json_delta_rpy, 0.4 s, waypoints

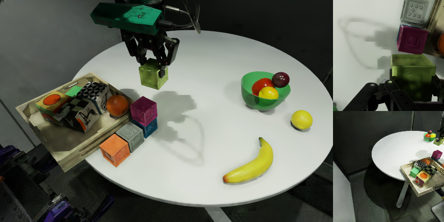R 540 -99 203, 2 -1 -100, -15 99 -1, 49. Camera 202 -407 492, 57 45 -69, 60 -80 -3

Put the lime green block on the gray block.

{"arm": {"position": {"x": -81.1, "y": 14.7, "z": 15.0}, "rotation": {"roll": 0.7, "pitch": 0.8, "yaw": -6.5}, "grip": 0.10}}
